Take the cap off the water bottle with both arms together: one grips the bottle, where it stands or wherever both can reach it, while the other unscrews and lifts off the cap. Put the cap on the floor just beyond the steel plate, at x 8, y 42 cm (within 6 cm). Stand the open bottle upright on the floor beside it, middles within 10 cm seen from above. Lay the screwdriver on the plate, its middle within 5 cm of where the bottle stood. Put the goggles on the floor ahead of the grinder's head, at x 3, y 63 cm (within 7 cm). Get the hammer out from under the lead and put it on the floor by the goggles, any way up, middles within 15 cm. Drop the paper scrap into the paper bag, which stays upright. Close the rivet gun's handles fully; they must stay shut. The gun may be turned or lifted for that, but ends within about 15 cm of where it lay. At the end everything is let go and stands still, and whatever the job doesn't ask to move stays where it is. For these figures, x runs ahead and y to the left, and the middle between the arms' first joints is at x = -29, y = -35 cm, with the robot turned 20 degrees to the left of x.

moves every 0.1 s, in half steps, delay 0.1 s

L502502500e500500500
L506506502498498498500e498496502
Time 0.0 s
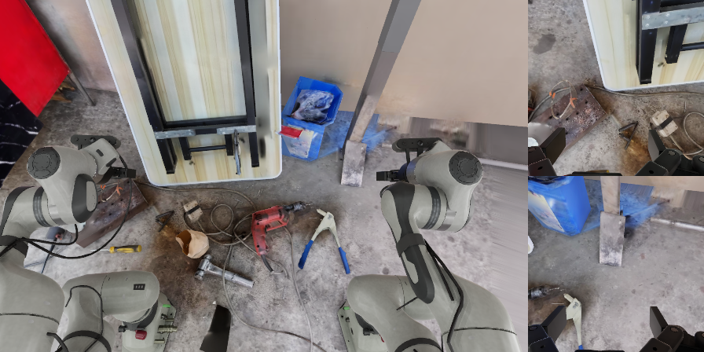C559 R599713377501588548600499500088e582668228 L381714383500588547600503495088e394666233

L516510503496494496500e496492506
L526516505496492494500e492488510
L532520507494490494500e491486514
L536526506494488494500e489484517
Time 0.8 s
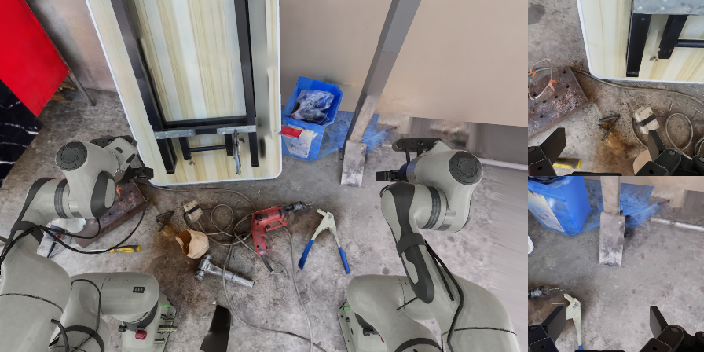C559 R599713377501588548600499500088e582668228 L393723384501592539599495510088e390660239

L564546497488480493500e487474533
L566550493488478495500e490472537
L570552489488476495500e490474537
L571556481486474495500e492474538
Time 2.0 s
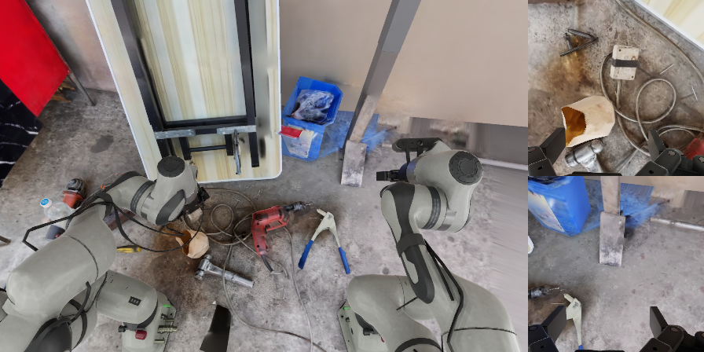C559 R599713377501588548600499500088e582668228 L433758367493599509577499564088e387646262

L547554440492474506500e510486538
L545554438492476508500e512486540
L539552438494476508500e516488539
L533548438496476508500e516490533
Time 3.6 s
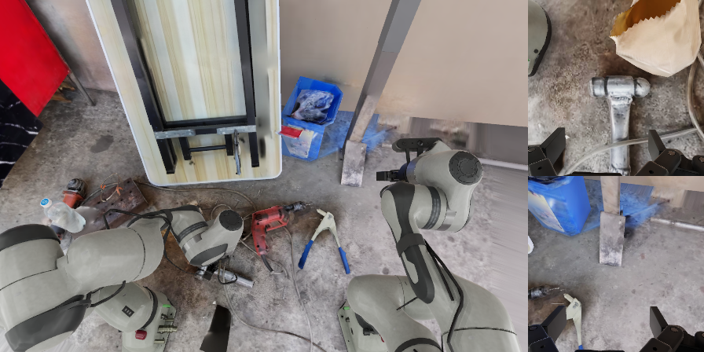C559 R599713377501588548600499500088e582668228 L450785328473596492536517592088e396640281

hold
hold
hold
L496526500500500500483
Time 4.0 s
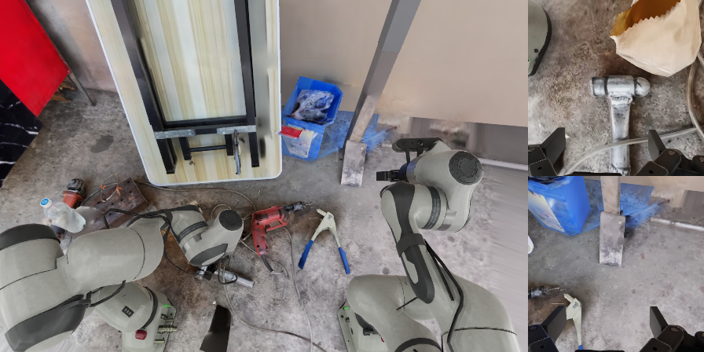C559 R599713377501588548600499500088e582668228 L450785328473596492536517592088e397640283

L494552502500500500483
L494570504500500500473
L496560506500500500483
L500532504502502500490
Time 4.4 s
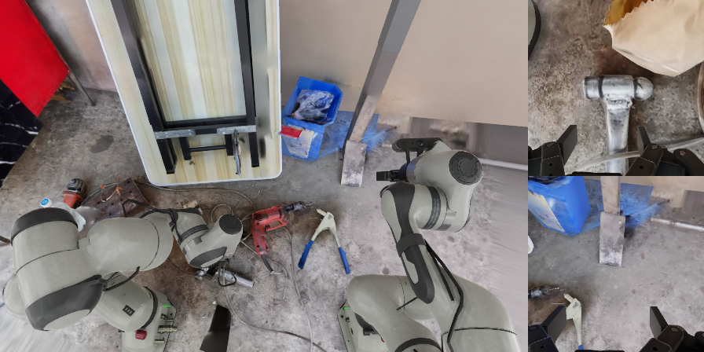C559 R599713377501588548600499500088e582668228 L448795328473596492535518592063e402640291

L504526500
L506526498
L504532500
L504518502
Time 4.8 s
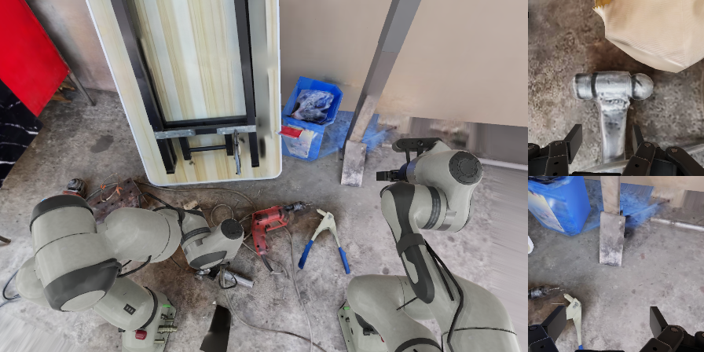C559 R599713377501588548600499500088e582668228 L449801328473596493536517592058e407641298

L504512502
L504512500
L504518500
L506516500
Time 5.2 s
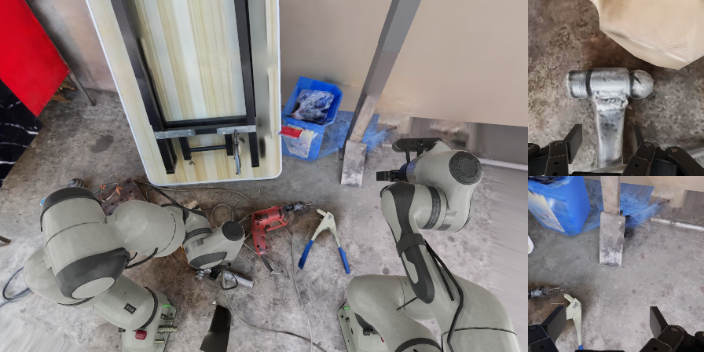C559 R599713377501588548600499500088e582668228 L449804328473596493536517592058e409642303

L504514502
L504514500
L502510502
L502504502
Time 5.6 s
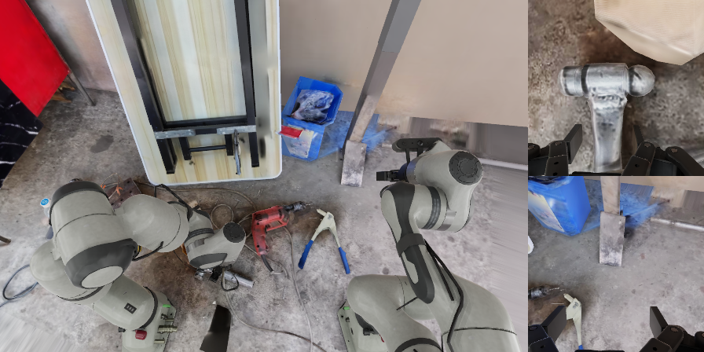C559 R599713377501588548600499500088e582668228 L450807327473596493536517592058e411643307

L502498502500500500460
L502498502500500500460
L500498500500500500460
L500500500500500500460
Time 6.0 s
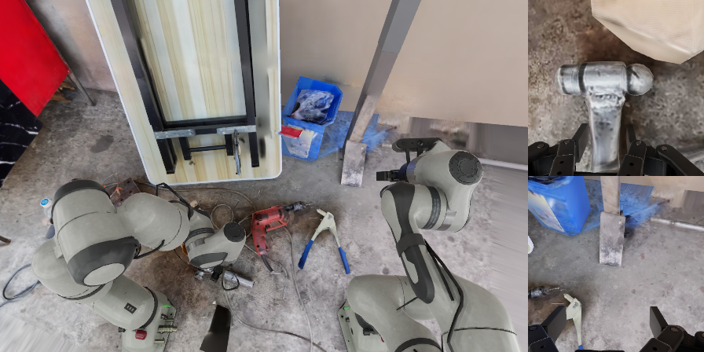C559 R599713377501588548600499500088e582668228 L450807328473596493536517592041e412643308

L500500500500500498464
L500500502500500498465
L500500502500500500465
hold
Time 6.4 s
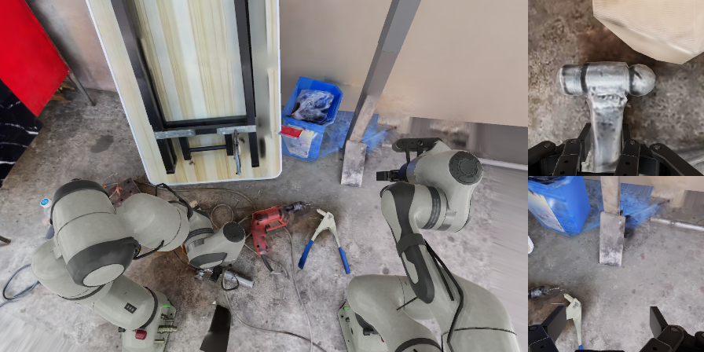C559 R599713377501588548600499500088e582668228 L450807327473596492536517592036e412643307

hold
hold
hold
L502486498502486510490
L504472494505474520490
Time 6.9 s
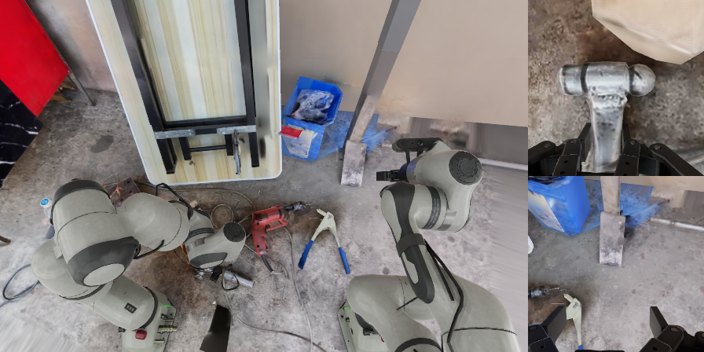C559 R599713377501588548600499500088e582668228 L450807328472596492534517592036e412643307

L508460492505472526490
L510458490505472526490
L498462490503472526490
L494462490503472528490
